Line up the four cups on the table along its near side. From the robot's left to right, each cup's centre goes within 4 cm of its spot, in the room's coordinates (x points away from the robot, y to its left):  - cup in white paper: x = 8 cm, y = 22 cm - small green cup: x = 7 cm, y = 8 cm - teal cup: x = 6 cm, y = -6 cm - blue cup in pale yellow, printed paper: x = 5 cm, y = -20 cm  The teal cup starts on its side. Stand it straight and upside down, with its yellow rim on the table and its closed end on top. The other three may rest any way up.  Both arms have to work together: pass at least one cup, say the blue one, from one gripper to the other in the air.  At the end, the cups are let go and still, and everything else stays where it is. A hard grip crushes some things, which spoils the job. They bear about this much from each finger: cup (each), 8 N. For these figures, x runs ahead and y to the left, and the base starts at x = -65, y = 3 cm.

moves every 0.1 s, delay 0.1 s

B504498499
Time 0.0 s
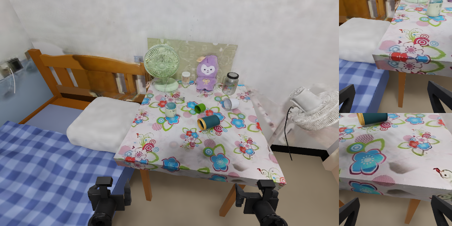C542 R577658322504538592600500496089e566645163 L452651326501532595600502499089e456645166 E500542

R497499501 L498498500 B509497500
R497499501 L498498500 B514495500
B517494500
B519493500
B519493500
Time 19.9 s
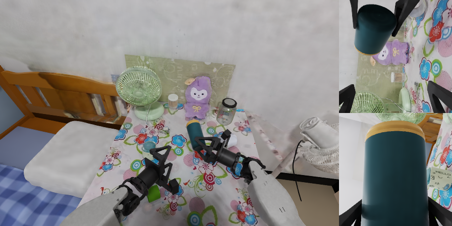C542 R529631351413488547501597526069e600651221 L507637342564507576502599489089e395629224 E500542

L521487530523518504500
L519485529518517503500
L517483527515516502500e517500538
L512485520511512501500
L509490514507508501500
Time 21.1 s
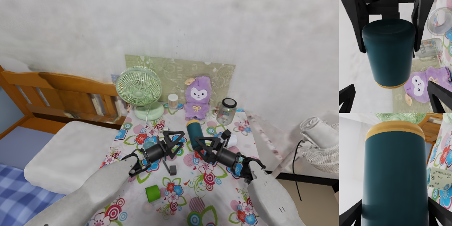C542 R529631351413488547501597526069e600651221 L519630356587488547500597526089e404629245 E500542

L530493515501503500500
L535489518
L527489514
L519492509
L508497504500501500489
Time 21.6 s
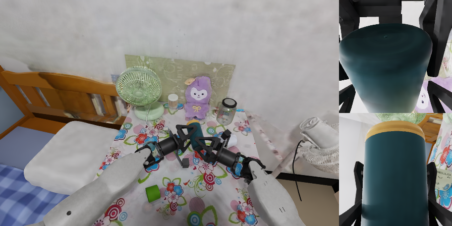C542 R529631351413488547501597526069e600651221 L532627361589487544501596526089e414632253 E500542

L501501503500500500489
L498500502500500500493
L498499501
L499499501
hold
L499498501500500500493
L499499500500500500493
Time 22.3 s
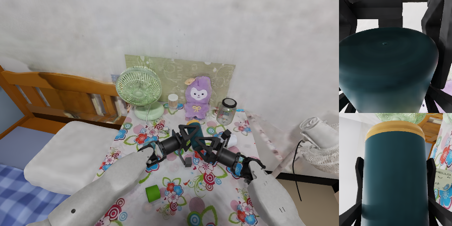C542 R529631351413488547501597526069e600651221 L533628362589487544501597526076e415632254 E500542

hold
hold
hold
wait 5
R501500499500500500521
R502500499500500500521
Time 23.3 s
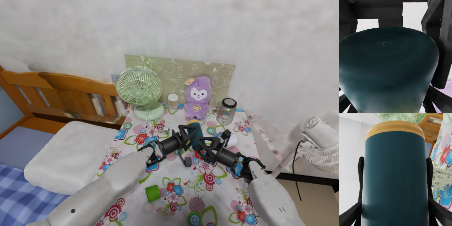C542 R528631351413488547501597526073e601651220 L533628362589487544501597526071e415632254 E500542

R511502493500500500512e532490498
R521504489e546485494
R538509484501500497500e557480486
R548512481502501496500
R543513490508503494500 L500499495498496496500
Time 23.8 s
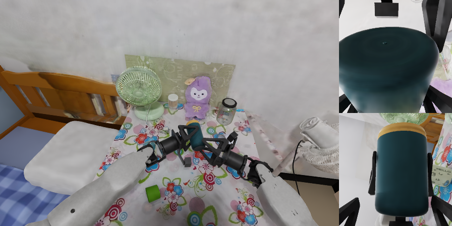C542 R537630347413486547499596528088e614647219 L533628362589488544500597526071e415633253 E500542

R533515499513505492500e532484493 L499499491496493493500
R522512511518504490500e524486508 L499501479491488487500
R522511518522504486500 L499502475488486485500
R516504517514504491500 L502504477491490489500
R513501515514500492500 L504501474488491488500
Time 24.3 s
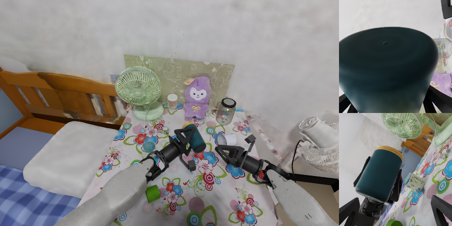C542 R552635350414486549517583553088e627640218 L530627357577480561512598516071e416638242 E500542

R513504515520497488500 L499492475485487484500
R519509522523497484500 L497486472481485480500
R522502524524496484500 L502492467479488481500
R522499524523493484500 L503496466478490481500
R520500523521492484500 L501495470478491481500
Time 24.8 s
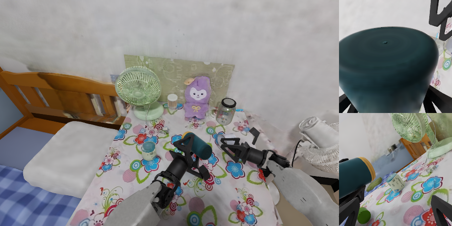C542 R558637357408489538527553580088e632634230 L529624345556484581538592492071e423646224 E500542

R519502523519490482500 L499499473477493482500
R519501522518489482500 L500501472477495482500
R519500522517487480500 L499506472476496482500
R518497522515488481500 L500511473476498482500
R513496517510492487500 L501507483486499489500
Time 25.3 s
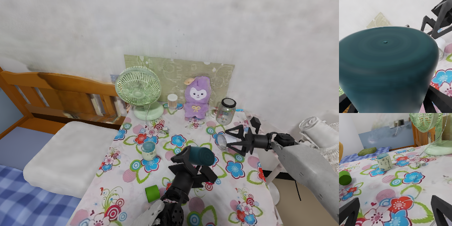C542 R566640365402510517519518597088e635625248 L528625333544506589565566463071e435651205 E500542

R513497516509491486500 L500512484486500490500e519502473
R513504514510486482500 L498518481480500486500
R516507518511485478500e493477538 L498529476476501482500
R517499523512484478500 L504538472476504482500
R515498524510484478500 L501541477480504485500
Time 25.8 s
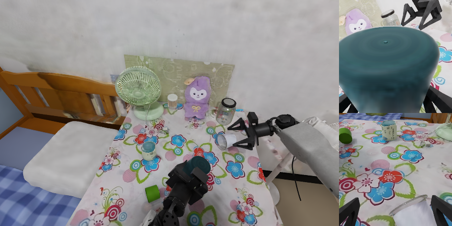C542 R573644370408539499499499600088e635615263 L527635323550525583577531444071e443652191 E500542

R512501522508484477500 L497542483483502487500
R510507520505484475500e486469540 L500540486487503490500
R510508519504484475500e484468538 L500535489490502493500
R512506518503486477500e484471534 L500532494495501496500
R511504518503488479500e483474530 L500531498498500498500
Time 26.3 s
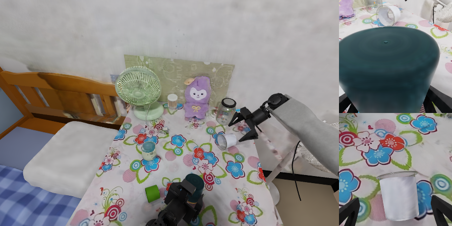C542 R580648377432571482471496596088e630603279 L526654316559535573577502436071e446650180 E500542

R504498515502492486500 L501525499
R501497510501495492500 L501518499
R499501504500498497500 L501509499
R500503500e501495502 L501503499
R499503499e503496501 L500503499
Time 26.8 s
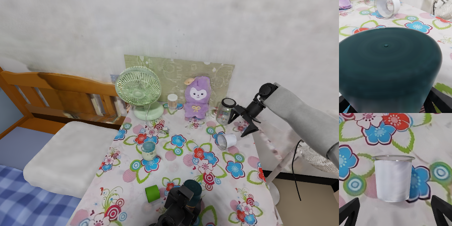C542 R582648382448583477460500592088e625596288 L526662316560534573577501436071e447650178 E500542

L500502499
R502498503 L501502498
R501498502 L501502498
L500502499
hold
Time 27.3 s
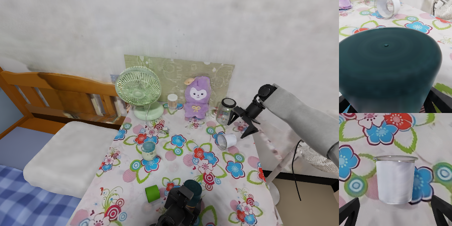C542 R582649382449583476460501592088e625595288 L527662316560534573577501436071e447650178 E500542

hold
hold
R495512498 L500501499500500500519
R489522496501501500500 L499500498500500500519
R482533491 L493495490500500500512
R477540486 L486490483
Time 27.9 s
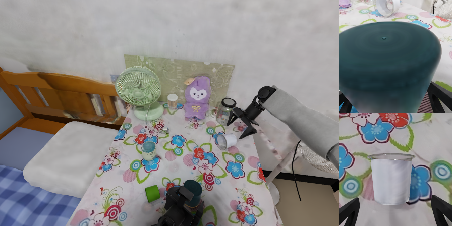C542 R581653382448583480462499592088e625596287 L526663315559535573577500437088e446649176 E500542

R480532488e496508498 L477485474
R483521493e497503500 L469485468
R492505499500500501485 L458481471
R496495504501501501485 L452479476499500501500
R499497502500501500485 L442478485499498502500
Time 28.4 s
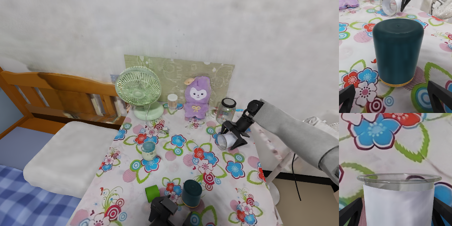C542 R574666377449583477461501592077e624600286 L511656303559535573578499437089e436642164 E500542

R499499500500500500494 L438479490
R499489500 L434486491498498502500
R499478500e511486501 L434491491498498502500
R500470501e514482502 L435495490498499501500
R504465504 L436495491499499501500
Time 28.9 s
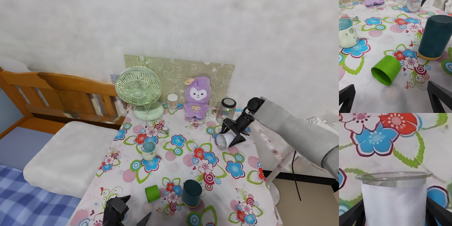C542 R572661377448582477461501592067e625598286 L477648300555538574581499441089e421630154 E500542

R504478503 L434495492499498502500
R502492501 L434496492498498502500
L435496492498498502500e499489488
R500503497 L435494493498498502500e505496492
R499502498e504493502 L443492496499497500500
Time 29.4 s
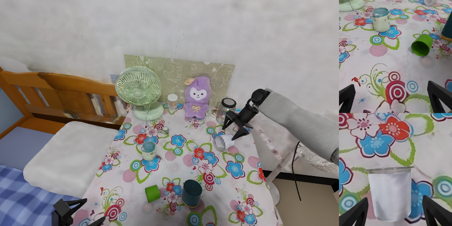C542 R574653379448583479461498592067e629594286 L446645297553542574582500442089e412620147 E500542

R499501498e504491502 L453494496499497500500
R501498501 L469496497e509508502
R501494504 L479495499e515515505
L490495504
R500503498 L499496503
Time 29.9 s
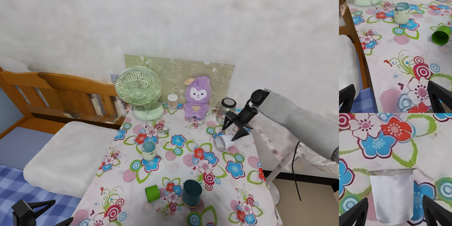C542 R573653379448583478461500592067e629592287 L423642295549543576584500446089e416622147 E500542

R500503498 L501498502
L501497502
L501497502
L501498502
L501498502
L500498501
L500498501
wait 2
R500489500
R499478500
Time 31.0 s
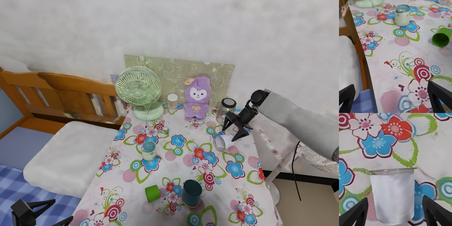C542 R573653378448583478461500592067e630591287 L423642295549542576584500446089e417623147 E500542

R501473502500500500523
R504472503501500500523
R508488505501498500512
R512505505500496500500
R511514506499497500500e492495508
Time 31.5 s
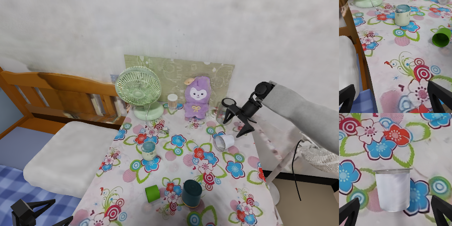C542 R576644379448583478460499592089e632588287 L423642295549542576584500446089e417623147 E500542

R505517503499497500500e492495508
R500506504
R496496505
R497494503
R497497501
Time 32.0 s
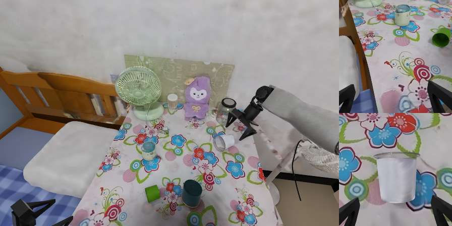C542 R580650380450583475457501590089e630587289 L423642295549542576584500446089e417623147 E500542

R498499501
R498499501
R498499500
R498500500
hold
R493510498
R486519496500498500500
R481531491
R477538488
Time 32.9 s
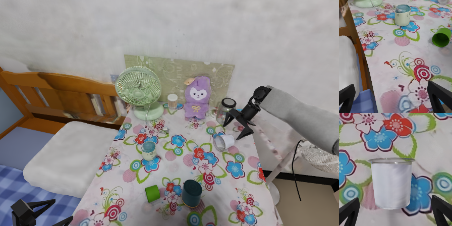C542 R576652380449583476457499590089e628588289 L423642295549542576584500446089e417623147 E500542

R483533488
R489523491
R496510496499500499485
R500502500500500499485
R502499501500500499493
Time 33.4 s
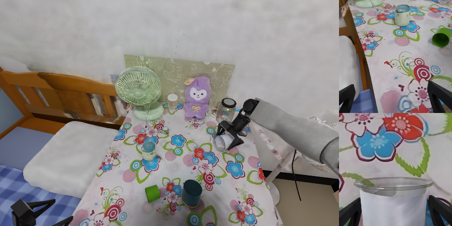C542 R569665376450582474455501589077e625594289 L423642295549542576584500446089e417623147 E500542

hold
hold
hold
R501501500500500500493
R501500500500500500493
hold
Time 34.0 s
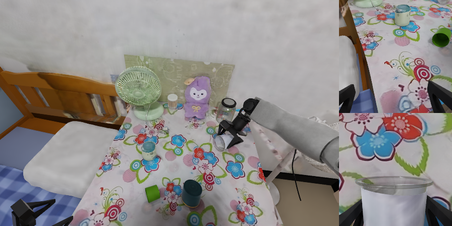C542 R569664376450583474455501589069e625593289 L423642295549542576584500446089e417623147 E500542

hold
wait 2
R500489500
R500478500
R500470501
R504467503e514480501
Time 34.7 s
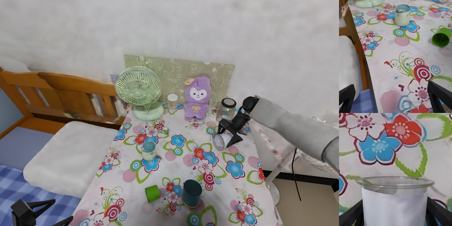C542 R568660376450583474454501589068e626592289 L423642295549542576584500446089e417623147 E500542

R505480502e510485500
R505491502
R502500499
R502503498
R501502498
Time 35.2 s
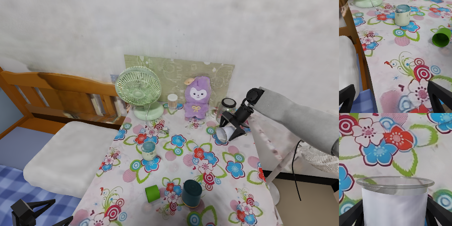C542 R569652377449583475455499589068e629587289 L423642295549542576584500446089e417623147 E500542

R501501499
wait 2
R490497494
R480494489500501500500
R461488481500502500500
R449484475500503500500
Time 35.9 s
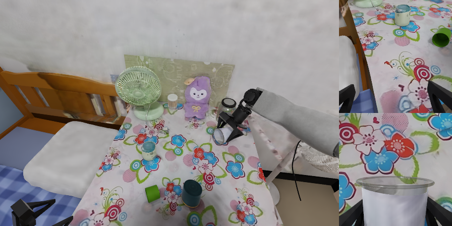C542 R563651374450583475457501590068e630587289 L423642295549542576584500446089e417623147 E500542

R442484470501503501500
R440487469501503501500
R439491467500503500500
R437493468500503500500
R434494468500502501500e482517504
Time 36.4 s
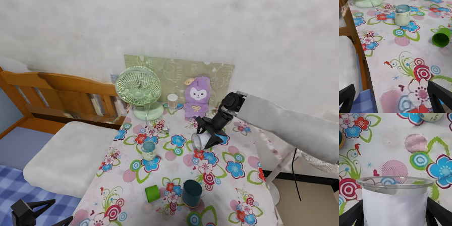C542 R536645360448583480464501593068e631588287 L423642295549542576584500446089e417623147 E500542

R431495465500501501500e477521505
R431500464499502502500
R433501465499502501500
R433502466500502501500
R432501466500502501500
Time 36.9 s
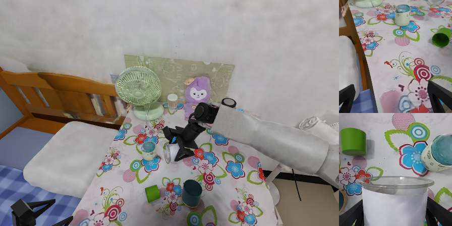C542 R505644345447583483470500596068e620597290 L423642295549542576584500446089e417623147 E500542

R432502464499502501500
R432505464499502501500e455527502
R433508465500502501500e453529499
R433512464500503501500
R442512469
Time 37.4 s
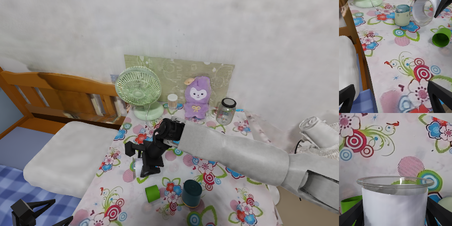C542 R474648331447584487477500597068e601608292 L423642295549542576584500446089e417623147 E500542

R450513473499501501500
R464517482
R474520487499502501500
R486526492
R493529496e493508495
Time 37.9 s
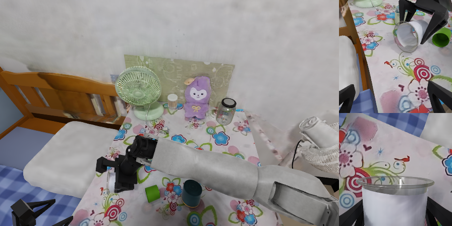C542 R454655321445583488480501598068e586616289 L423642295549542576584500446089e417623147 E500542

R497523499e497503498
R499515501
R498504503
R499502502
R498500502
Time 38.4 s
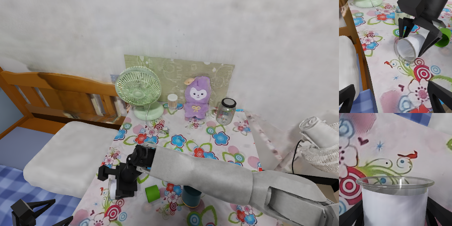C542 R454665319445583487480502598068e585619287 L423642295549542576584500446089e417623147 E500542

R499500502
R499500502
R499500502
R499500502
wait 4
R500499500501500500522
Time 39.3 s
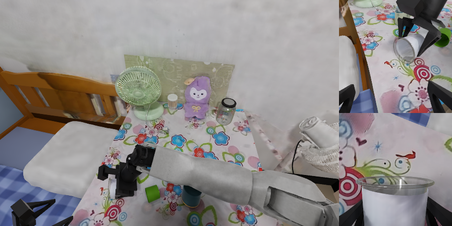C542 R453665320445583488480501598068e585619287 L423642295549542576584500446089e417623147 E500542

R501499500501500500522
R507489500499499500514
R512481501
R521470507500501500500
R528462515
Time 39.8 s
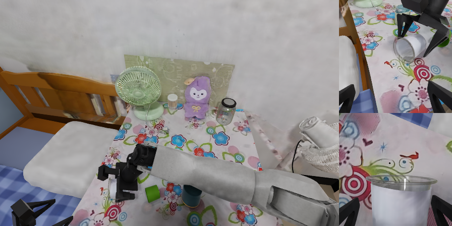C542 R455661319445582487479501598089e587617288 L423642295549542576584500446089e417623147 E500542

R533460528501506501500e531478510
R535463540501510502500e530479508
R540474552501513502500
R543485557501514503500
R543500556500515503500
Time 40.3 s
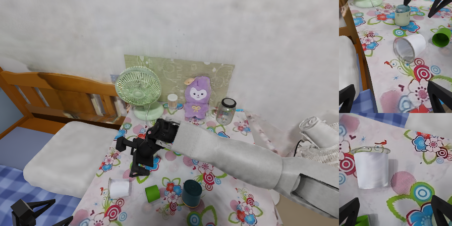C542 R470643337440580496493499600089e599610291 L423642295549542576584500446089e417623147 E500542

R542510553499515503500
R535517542499512502500
R529517535499510502500
R519512524499506502500
R513508516500504502500
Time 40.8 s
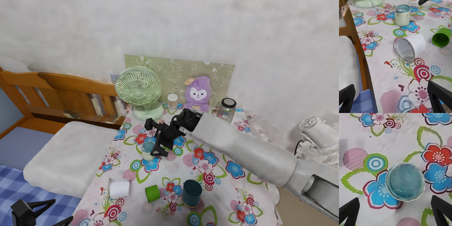C542 R488648360438578509515500599089e606611287 L423642295549542576584500446089e417623147 E500542

R506503507e504496502
R502499502e503494503
R502498501
R501497502
R501497501
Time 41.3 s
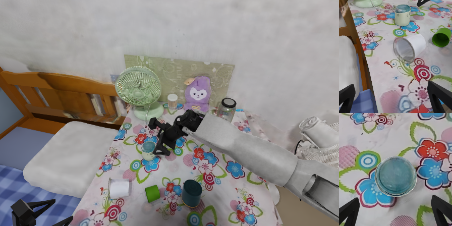C542 R490650362437577511518501598089e607611287 L423642295549542576584500446089e417623147 E500542

R500497501
R501498501
hold
hold
hold
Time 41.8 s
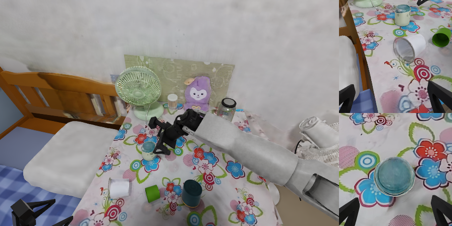C542 R490649363437577511518501598089e607611287 L423642295549542576584500446089e417623147 E500542

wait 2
R493510501
R486520503499500500500
R477528504
R468534500
R471528497
R479518498
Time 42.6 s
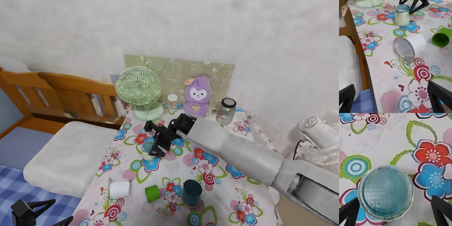C542 R483659366437577511518501598089e600613288 L423642295549542576584500446089e417623147 E500542

R490508499499500500484
R498503501500501500484
R500500501500501500492
hold
hold
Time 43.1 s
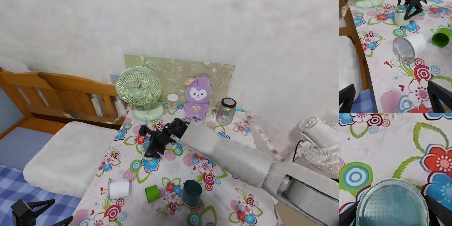C542 R479663365436576511518501598072e595615288 L423642295549542576584500446089e417623147 E500542

hold
R500500500500500500493
R500500500500500500493
hold
hold
hold
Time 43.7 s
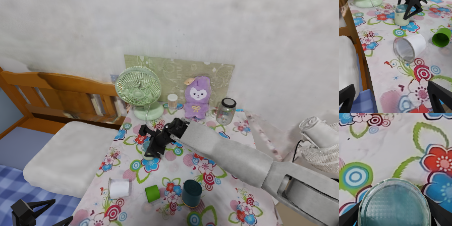C542 R479663365436576511518501598066e595615288 L423642295549542576584500446089e417623147 E500542

hold
R500489500
R500478500
R500471500
R501468502e508484510
R501480502e506487508
R503491504
